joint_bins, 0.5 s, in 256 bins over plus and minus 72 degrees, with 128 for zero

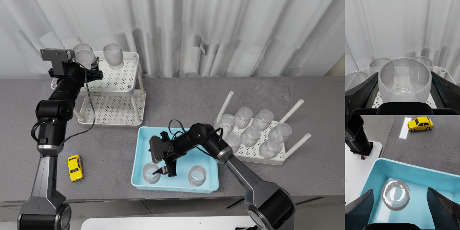R joints 37 97 -87 44 68 -77, 242 52 144, -10 69 -72, 98 18 4, 78. L joints -1 92 -107 -4 31 2, 507 267 376, 98 -7 -20, -7 -100 0, 70. Camera 1 -8 852, 52 -1 -85, -2 -100 0

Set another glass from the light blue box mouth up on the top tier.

128 129 127 127 129 128 199 127 128 128 130 128 126 152
